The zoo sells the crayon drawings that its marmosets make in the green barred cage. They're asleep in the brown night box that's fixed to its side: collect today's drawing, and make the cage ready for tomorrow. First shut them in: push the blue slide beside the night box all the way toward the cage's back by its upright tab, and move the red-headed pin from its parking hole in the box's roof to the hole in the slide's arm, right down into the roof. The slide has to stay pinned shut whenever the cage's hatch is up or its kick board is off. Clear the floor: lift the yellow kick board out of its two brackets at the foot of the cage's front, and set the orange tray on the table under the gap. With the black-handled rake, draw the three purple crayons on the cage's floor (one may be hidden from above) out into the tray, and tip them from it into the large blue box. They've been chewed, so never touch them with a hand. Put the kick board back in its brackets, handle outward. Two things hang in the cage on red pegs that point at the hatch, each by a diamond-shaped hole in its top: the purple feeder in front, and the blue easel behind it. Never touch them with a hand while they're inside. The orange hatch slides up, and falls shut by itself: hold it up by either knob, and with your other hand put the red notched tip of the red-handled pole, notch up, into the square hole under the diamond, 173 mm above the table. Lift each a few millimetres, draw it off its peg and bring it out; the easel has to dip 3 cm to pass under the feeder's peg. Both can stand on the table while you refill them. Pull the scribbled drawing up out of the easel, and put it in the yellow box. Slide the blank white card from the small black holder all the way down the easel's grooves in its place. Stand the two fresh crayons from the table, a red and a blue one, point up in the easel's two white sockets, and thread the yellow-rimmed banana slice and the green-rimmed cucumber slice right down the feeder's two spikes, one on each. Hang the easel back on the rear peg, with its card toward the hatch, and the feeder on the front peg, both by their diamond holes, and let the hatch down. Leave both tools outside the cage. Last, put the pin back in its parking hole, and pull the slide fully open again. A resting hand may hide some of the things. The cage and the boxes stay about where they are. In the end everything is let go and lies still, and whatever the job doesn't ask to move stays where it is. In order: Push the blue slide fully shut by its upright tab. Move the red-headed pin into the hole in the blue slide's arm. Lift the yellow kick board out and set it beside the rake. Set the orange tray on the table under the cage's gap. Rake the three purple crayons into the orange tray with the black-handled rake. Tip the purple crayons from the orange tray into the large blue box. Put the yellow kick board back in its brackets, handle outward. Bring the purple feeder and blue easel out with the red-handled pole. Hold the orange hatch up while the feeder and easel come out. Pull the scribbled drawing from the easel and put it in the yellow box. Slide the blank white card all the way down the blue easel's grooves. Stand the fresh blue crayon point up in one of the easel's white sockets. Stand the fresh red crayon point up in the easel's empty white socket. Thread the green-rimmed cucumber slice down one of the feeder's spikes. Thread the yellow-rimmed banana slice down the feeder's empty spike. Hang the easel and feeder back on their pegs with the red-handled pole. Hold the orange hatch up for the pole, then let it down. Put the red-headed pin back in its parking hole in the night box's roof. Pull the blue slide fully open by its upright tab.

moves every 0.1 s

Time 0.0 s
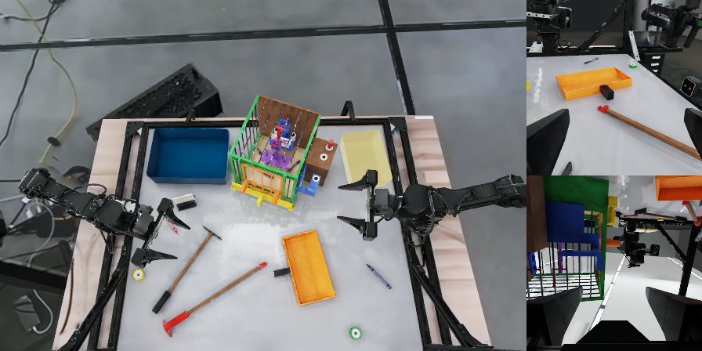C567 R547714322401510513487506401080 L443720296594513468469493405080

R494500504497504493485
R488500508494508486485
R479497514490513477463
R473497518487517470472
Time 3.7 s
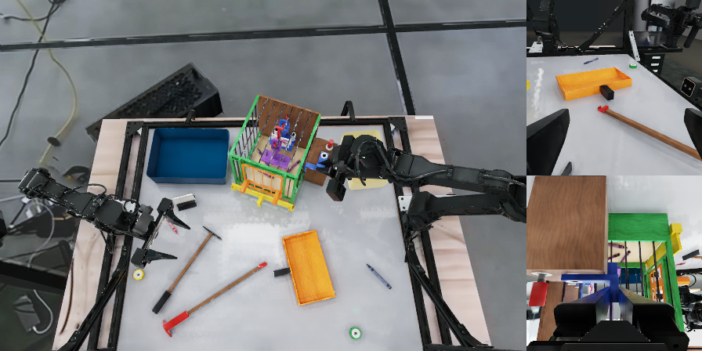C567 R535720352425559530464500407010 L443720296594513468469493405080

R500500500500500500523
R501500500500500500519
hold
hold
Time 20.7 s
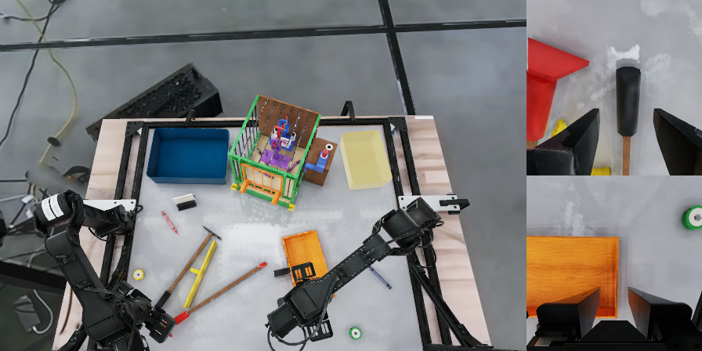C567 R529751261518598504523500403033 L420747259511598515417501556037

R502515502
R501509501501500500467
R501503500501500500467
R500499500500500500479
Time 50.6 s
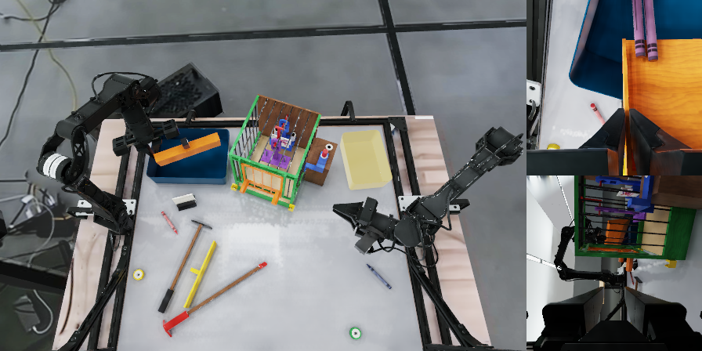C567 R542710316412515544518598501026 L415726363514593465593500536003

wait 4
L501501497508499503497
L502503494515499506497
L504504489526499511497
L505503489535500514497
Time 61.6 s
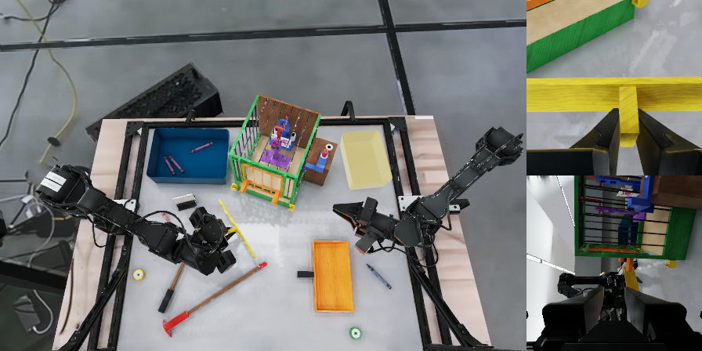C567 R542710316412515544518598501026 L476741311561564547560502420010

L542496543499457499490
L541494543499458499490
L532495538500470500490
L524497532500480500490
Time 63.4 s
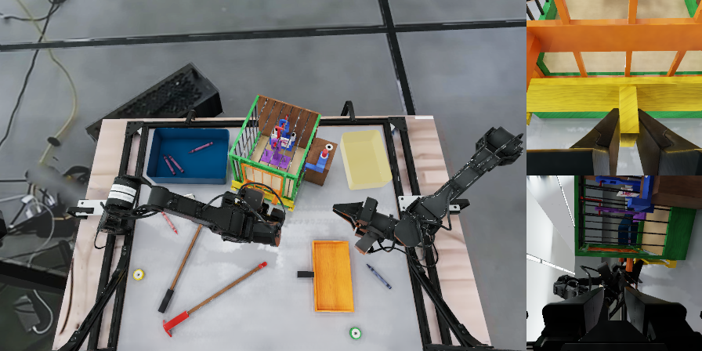C567 R542710316412515544518598501026 L494742335528564572593501463010

L499504501
L499504499
L499505498
L499505498
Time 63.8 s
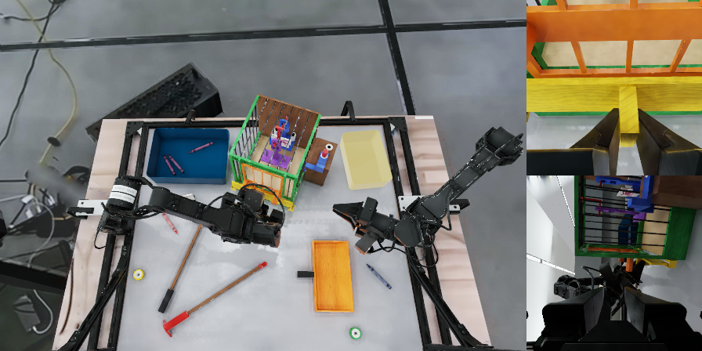C567 R542710316412515544518598501026 L494743335528564572593501463010

L499504499
L500504500
L500506500
L499507500
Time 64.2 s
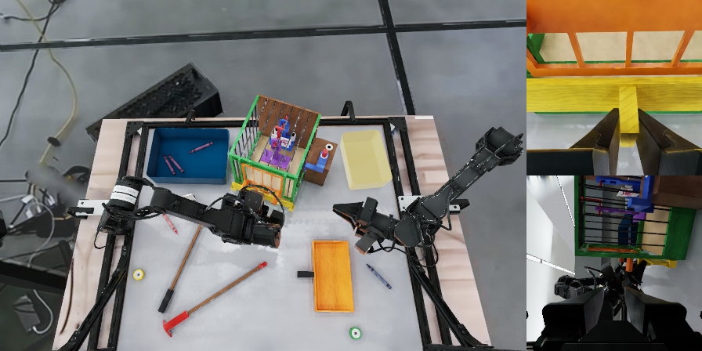C567 R542710316412515544518598501026 L494744335528564572593501463010

L499506500
L500504499
L500502499
hold
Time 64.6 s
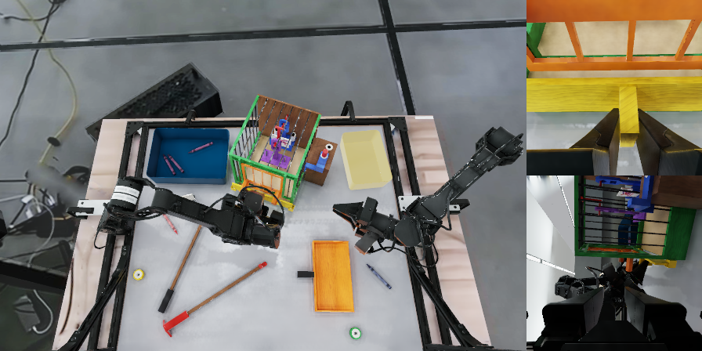C567 R542710316412515544518598501026 L494745335528564572593501463010

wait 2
L500501499500500500516
L500501500500500500516
L500501500500500500514
hold
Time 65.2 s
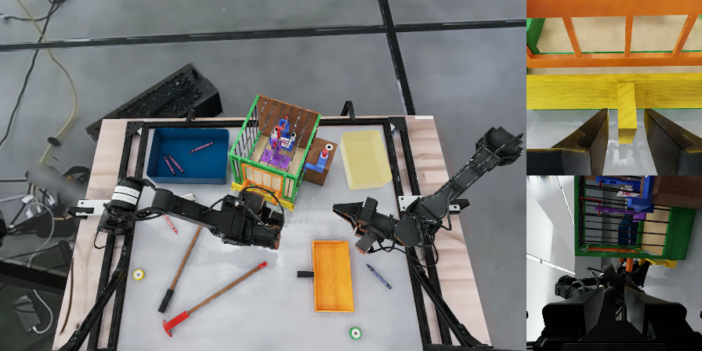C567 R542710316412515544518598501026 L494746334528564572593501463025

hold
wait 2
L495494491
L491487480
R488504503500504500500 L489489473
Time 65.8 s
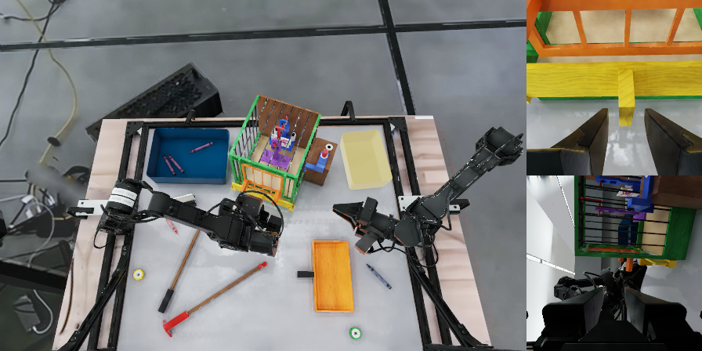C567 R542710316412515545517599501026 L492743329528564572593501463025

R477510506500508500500 L488495472
R460518511500514500506 L486500473496503501500
R449524513500518500506 L483501474493506502500
R443526515499521500506 L474502465488510503500
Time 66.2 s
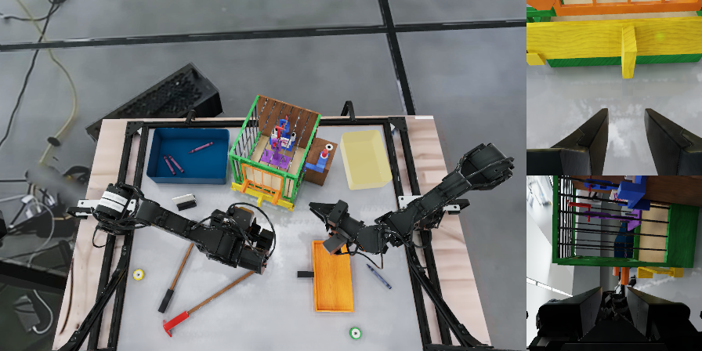C567 R525718320423515562518598498031 L485743318530569566591500458025

R443525514499521500500 L466502455485513504500
R454520512500517500500 L461502449483515505505
R466515509500513500500 L460502448482515505505
R484509504500506500500 L459502447482516505505
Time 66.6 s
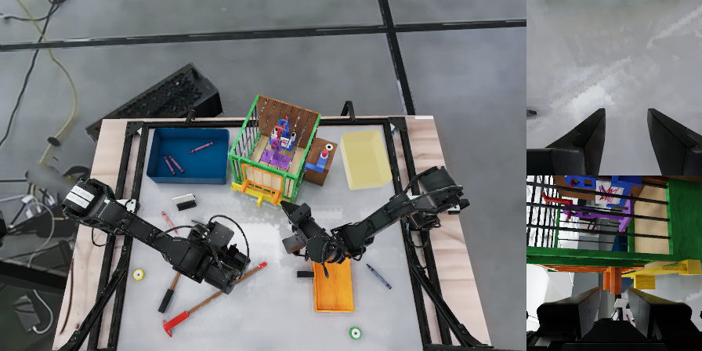C567 R509725324437516576518598495033 L472743301536582545583495444029

R495503501 L460502448482515504500
L460502448482515504500
L459501448482515504500
L459500447482515505500
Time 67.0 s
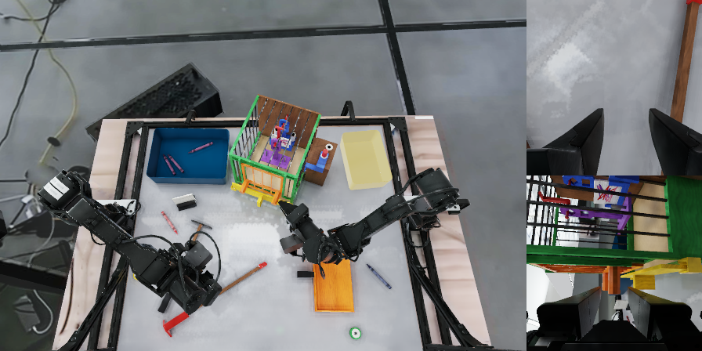C567 R507726325438516577517598494033 L454743277537592512568482429031

L459500448482516505500
L460500449482515504500
L460500449482515504500
L468500460486511503505
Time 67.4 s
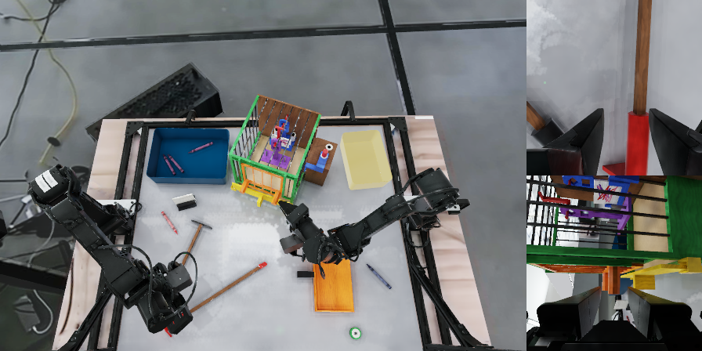C567 R507726325438516577517598494033 L439743257531593482555467423032

L476499471490509503505
L489499486495504501500
L497499495
hold
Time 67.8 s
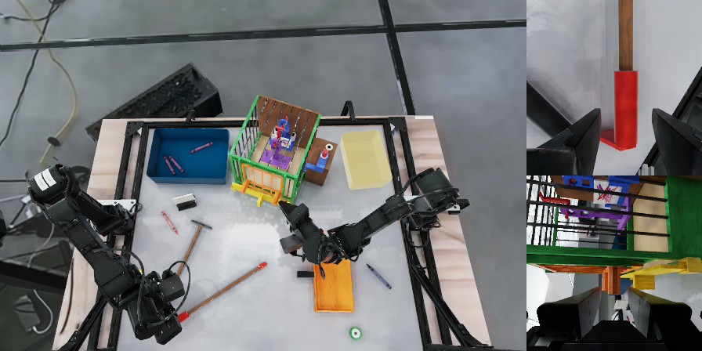C567 R507726325438516577517598494033 L434743251528592474551463423035

hold
hold
L503506498
L505513496
L506517495
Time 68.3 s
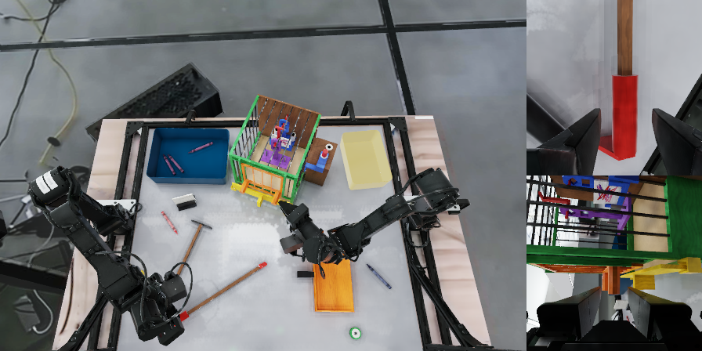C567 R507726325438516577517598494033 L436746250529592474552462423035

L505517495
L504515495
L504514495
L503508497500500500464
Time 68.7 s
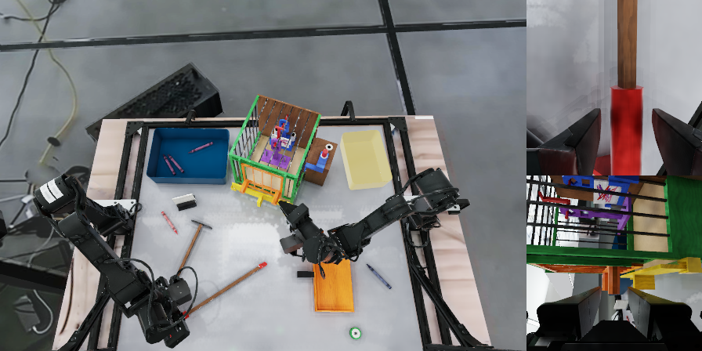C567 R507726325438516577517598494033 L438752249529592474552462423029

L501503499500500500464
L500500500500500500477
L500500500500501500479
L500500500500501500479
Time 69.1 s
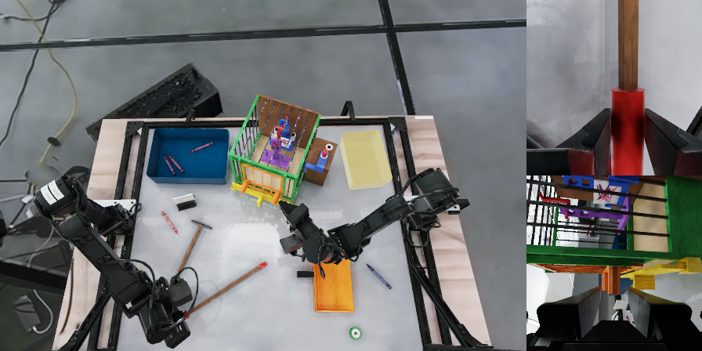C567 R507726325438516577517598494033 L438753249529592474552462423021

L500500500500500501479
hold
hold
hold
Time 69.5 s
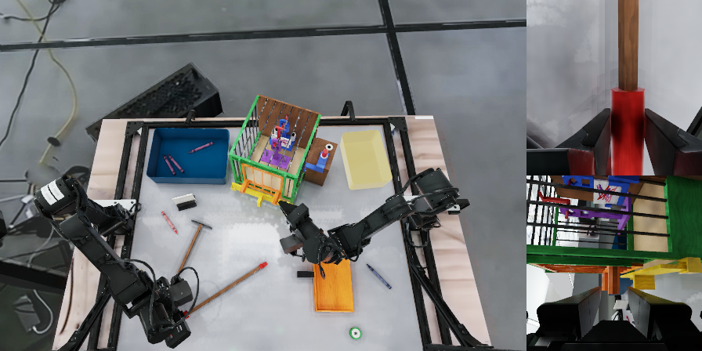C567 R507726324438516577517598494033 L438753249528592474552463423021

hold
R494501507
R489502514
R487503516
R488502514
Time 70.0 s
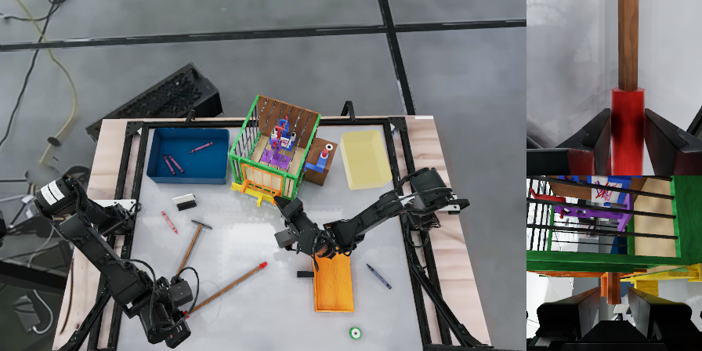C567 R504727329438516577518598494033 L438753249528592474552463423021

R493501508501501500467
R497500502501500500467
R500500500500500500479
R501501500500500500485
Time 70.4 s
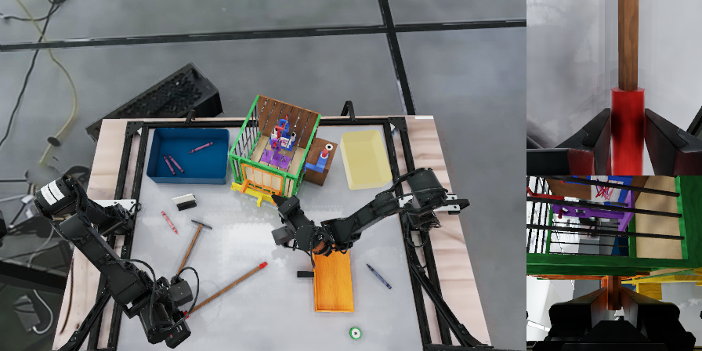C567 R502727331439515577517598494017 L438753249528592474552463423021

R501500500500500500485
R501501500500500500484
R501490500
R501480500
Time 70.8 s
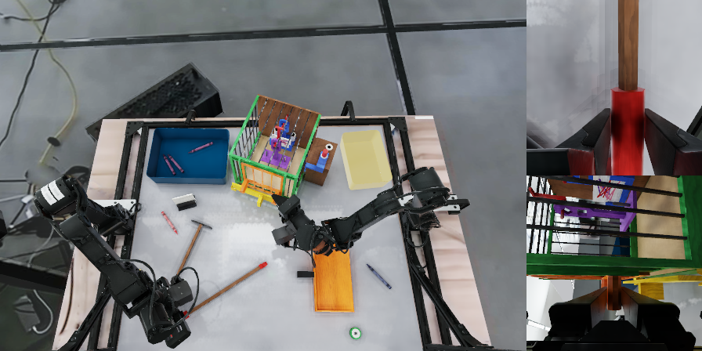C567 R502725331438515577517598494017 L438753249528592474552463423021

R501466500
R501459500
R500455500 L499488500
R500455500 L499476501
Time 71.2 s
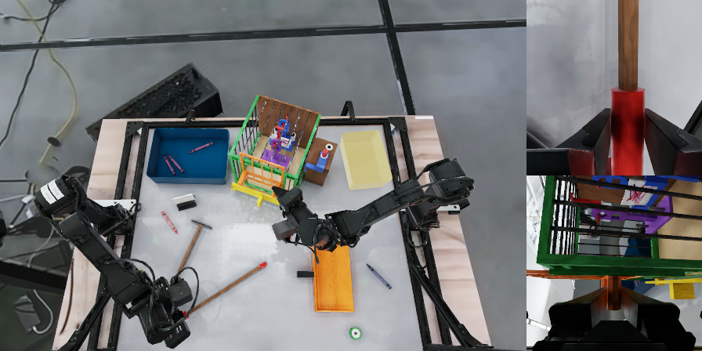C567 R502709331438515577517598494017 L437750249527593474552463423021

R501455500 L513462507500493498490
R501455501 L525456513501486498490
R501462501 L536454520502478498490
R501469500 L542457524502474498490
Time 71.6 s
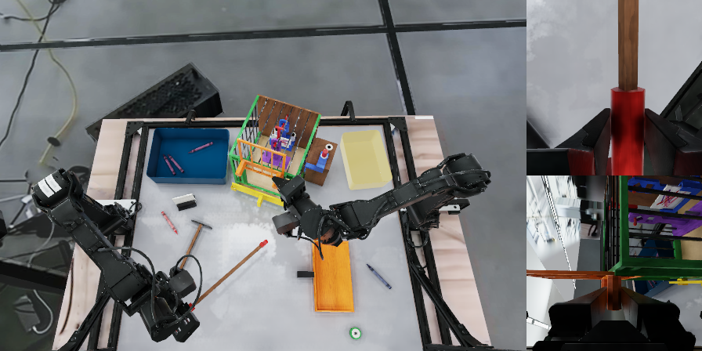C567 R502693331438515577517598494017 L448734254534593483566464435021

R500484500 L545459527502473497490
R500494500 L545459527502473497490
L542465530502476497490
L539470534502480498490
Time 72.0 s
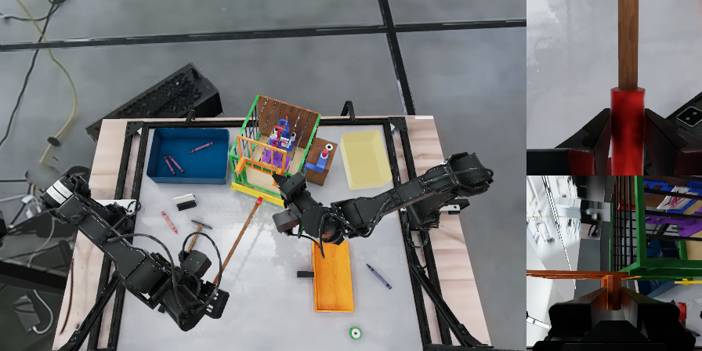C567 R502690331438515577517598494017 L463720264540591497583462458021

L530485542502489499490
L524494546501497499490
L520500548
L520499549
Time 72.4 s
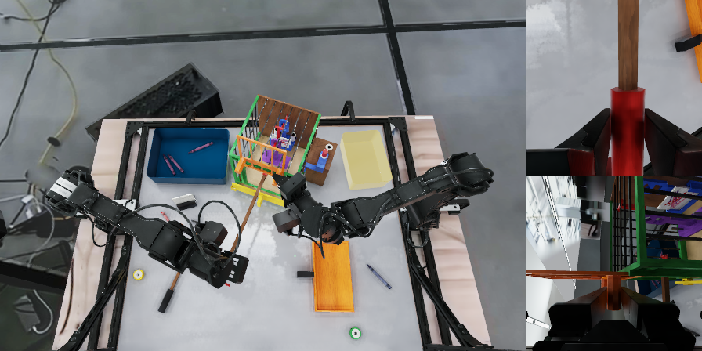C567 R502690331438515577517598494017 L475717284540591502586463465021

L516499541
L513500533
L507499515
L503498505
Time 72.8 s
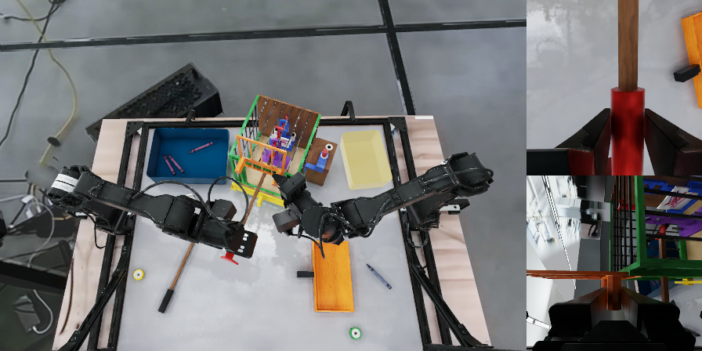C567 R502690331438515577517598494017 L479717295540591502586463465021

hold
hold
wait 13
L501501504501499500490
L503500508502499499490
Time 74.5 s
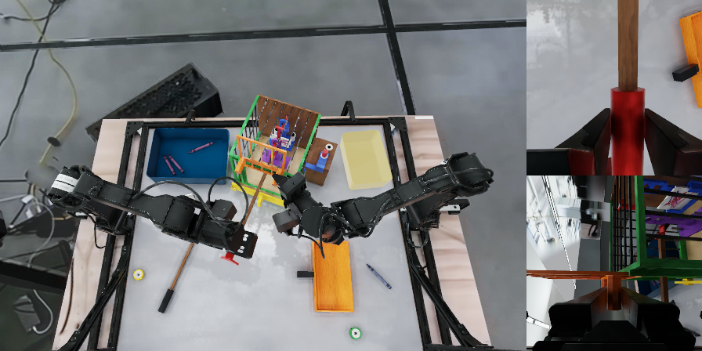C567 R502690331438515577517598494017 L479716295541591502586463465021

L504500510
L504501510
L504500510
L504500510
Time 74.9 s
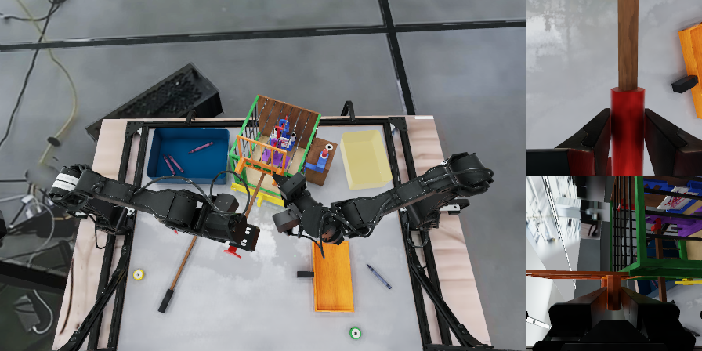C567 R502690331438515577517598494017 L481716300541591504586462465021

L503496505
L501493502
L500490499
L500490500
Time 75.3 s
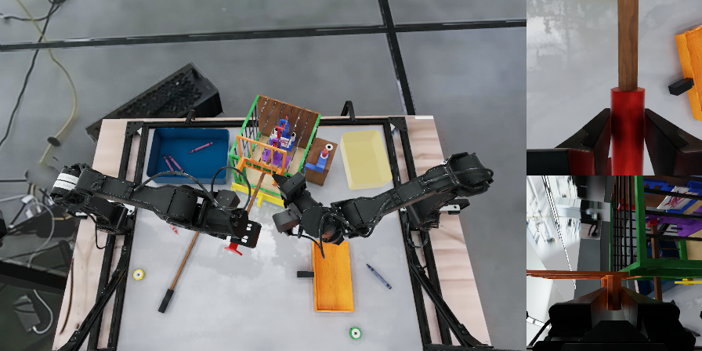C567 R502690331438515577517598494017 L481714300541591504586462465021

L500494500
L499498499
hold
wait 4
L499499498
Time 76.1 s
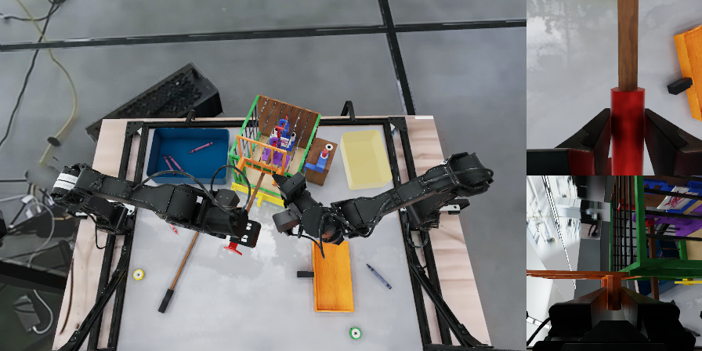C567 R502690331438515577517598494017 L481713300541591504586463465021

L499499496
L497500492
L496500490
L492501483
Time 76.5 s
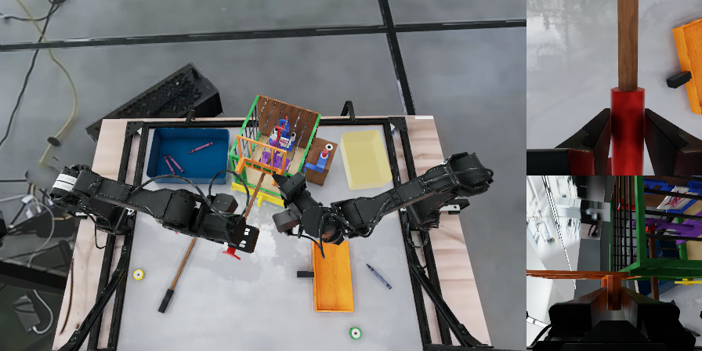C567 R502690331438515577517598494017 L480713297541591503586462465021

L490501478499500500490
L488503471
L486507467
L484506463
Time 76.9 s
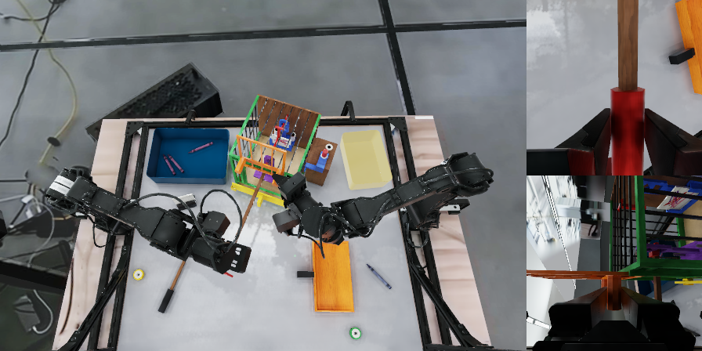C567 R502690331438515577517598494017 L475714285542591503585462465021

L483503458
L481500457499501501490
L479500456
L475499458500505500490
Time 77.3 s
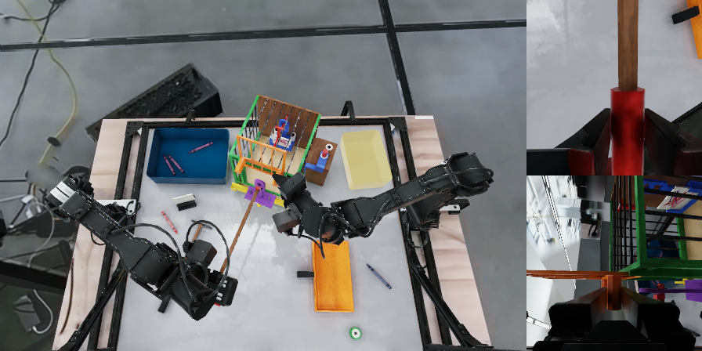C567 R502690331438515577517598494017 L467714267542591502585462464022

L471499459500508500490
L468498461500512500490
L467496463500515500490
L468499465500519500490
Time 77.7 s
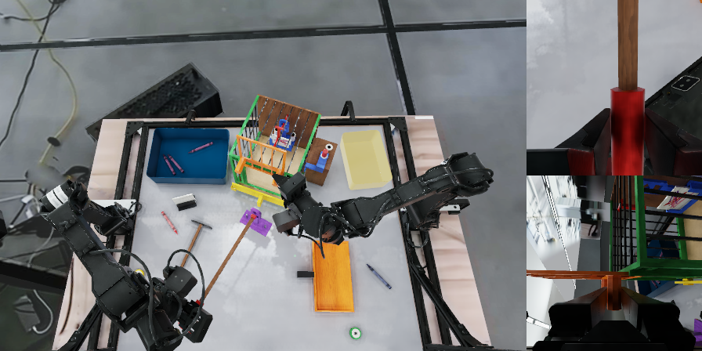C567 R502690331438515577517598494017 L456713253542591496579462452022

L470503467500521500490
L477510469501522500490
L482514468501522500490
L491520468500521499490
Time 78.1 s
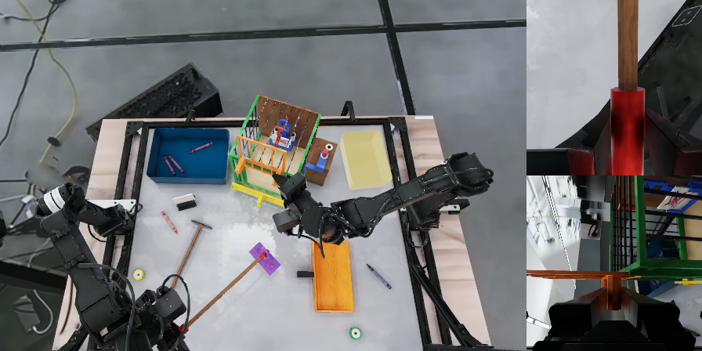C567 R502690331438515577517598494017 L446717239538591482559462429022

L495524468500521499490
L501530474501518500490
L503533478501515500490
L504532484501511500490
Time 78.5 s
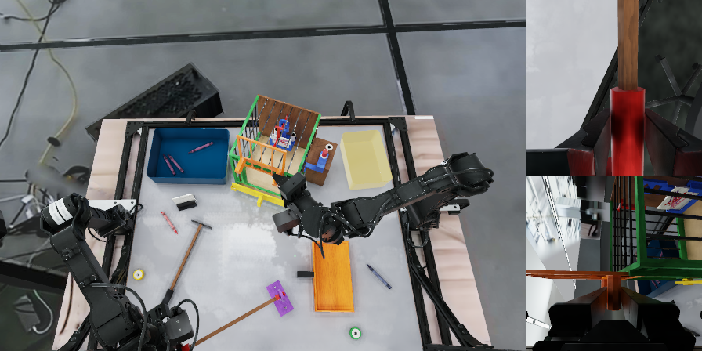C567 R502690331438515577517598494017 L446729229533591475540462417022

L504528488500507500490
L502515494500504500490
L501505498
hold
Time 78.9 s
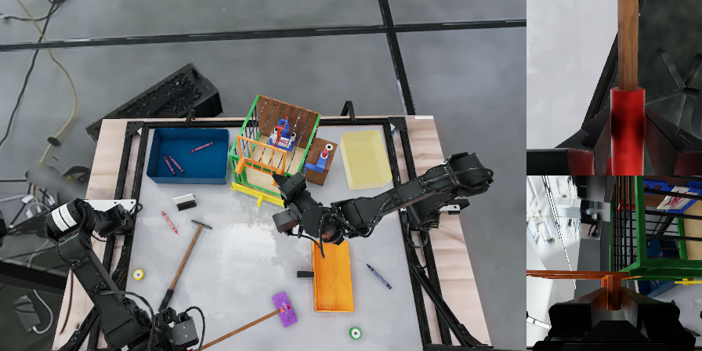C567 R502690331438515577517598494017 L447735227531591473536462415022

hold
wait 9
L500505500
L500509500
L500513500
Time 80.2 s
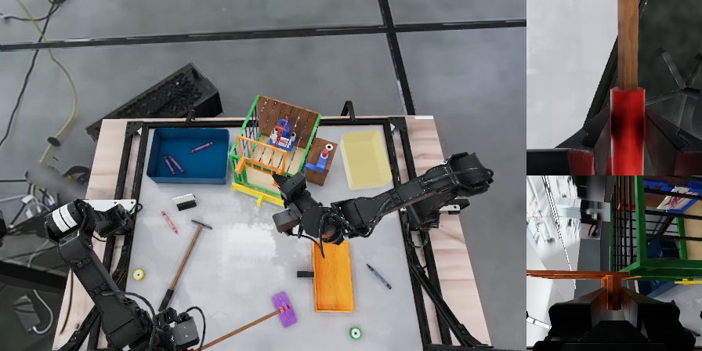C567 R502690331438515577517598494017 L447737227531591473536462415022

L500512500
L501507500
L500503501
L494500498
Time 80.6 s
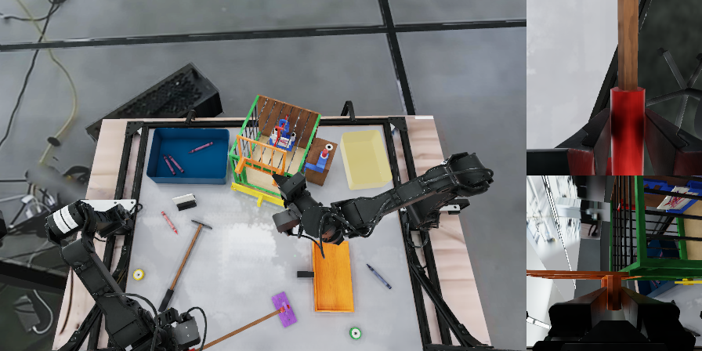C567 R502690331438515577517598494017 L447739227531591473536462415022

L487501495
L482500493
L480501493500499501490
L486495506500488501490
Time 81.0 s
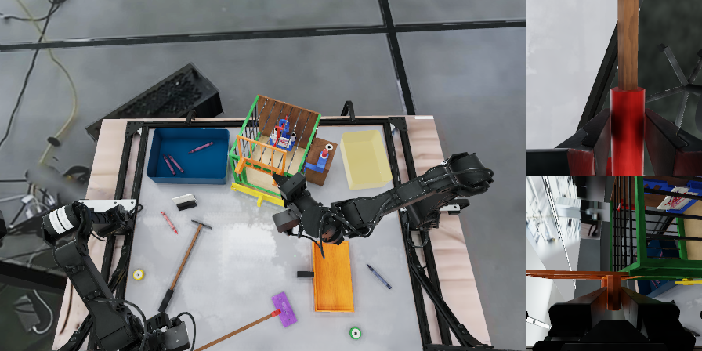C567 R502690331438515577517598494017 L440739225532591474538462415022

L492490518500478501490
L498486527500472501490
L501485529499472500490
L507484533499472500490
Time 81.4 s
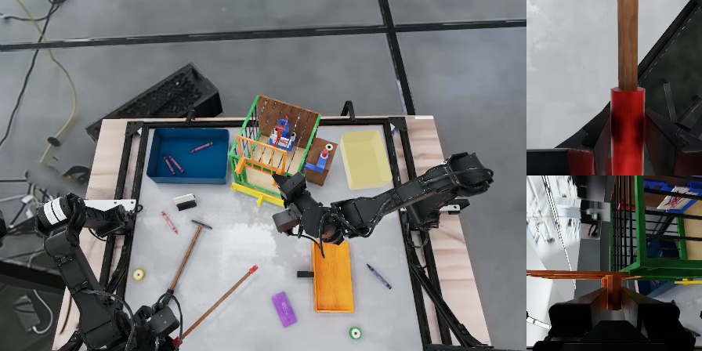C567 R502690331438515577517598494017 L440733235539591487565462434022

L513482536500472501490
L523479542500474501490
L530476545500477500490
L538476543500485500490
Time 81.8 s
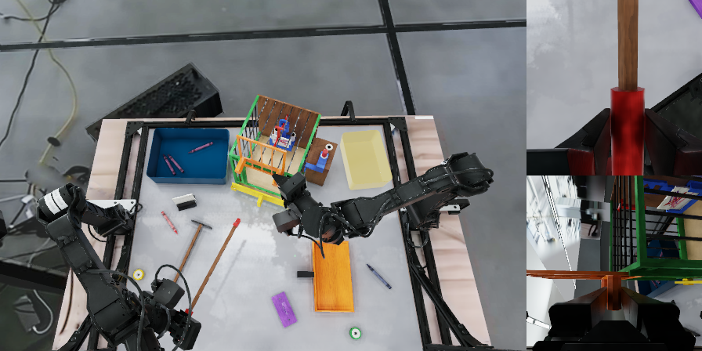C567 R502690331438515577517598494017 L448726249541591499582462458022

L543476540500490499490
L544480539500496499490
L542483539
L533490541
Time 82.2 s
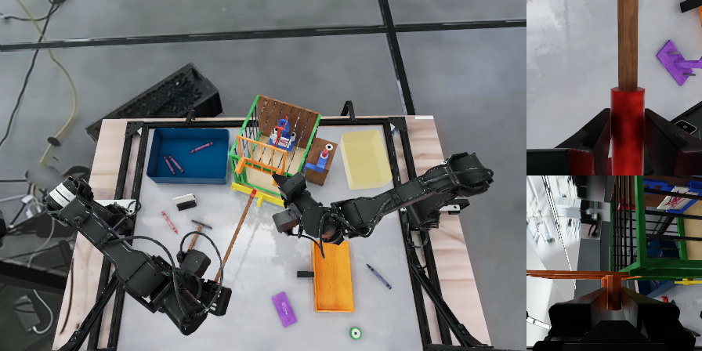C567 R502690331438515577517598494017 L465718265542591503586462465022

L527495545
L522499547
L520499547
L519500548501500500490
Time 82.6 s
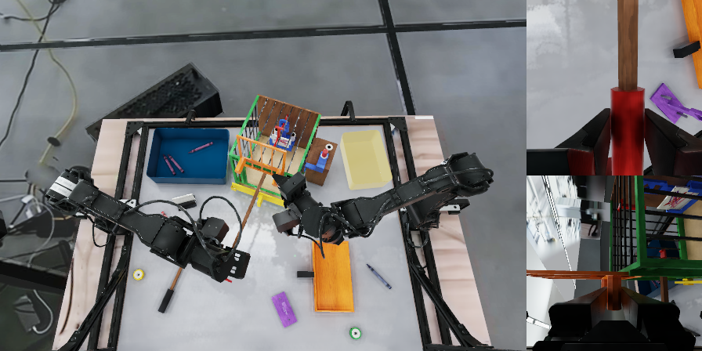C567 R502690331438515577517598494017 L476716286541591503586462465022

L519500548
L519500548
L519500547
L516500539
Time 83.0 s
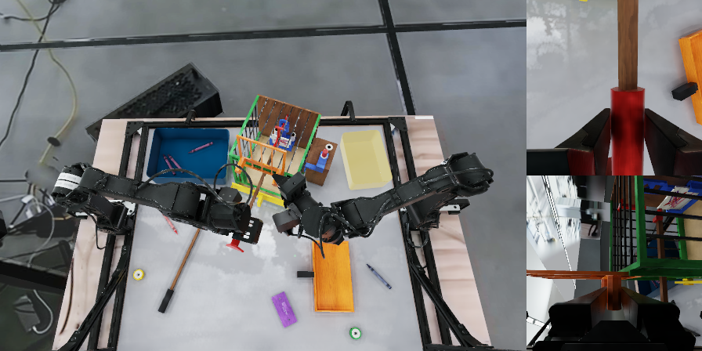C567 R502690331438515577517598494017 L483717305541591503586463465022

L513500530500500499490
L507499515
L502500505
hold
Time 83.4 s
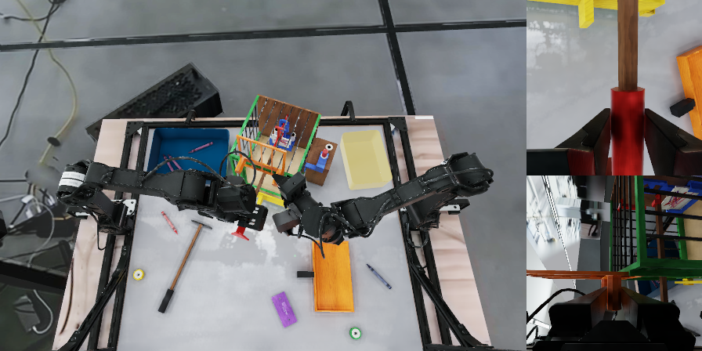C567 R502690331438515577517598494017 L486717311541591503586462465022

hold
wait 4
L502499504
L504499508501500500490
L505499509
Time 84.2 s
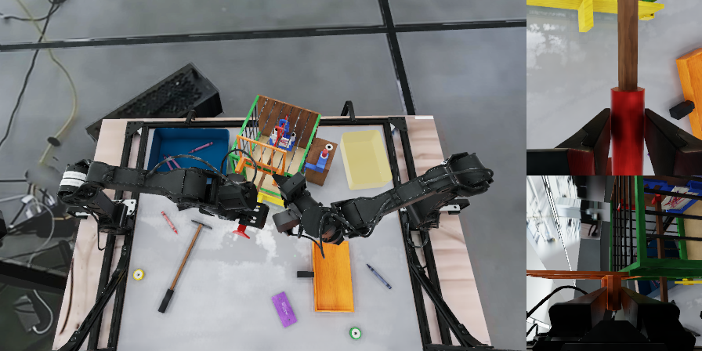C567 R502690331438515577517598494017 L486716312541591503586462465022

L504500509
L504500509
L503499509
L502495507
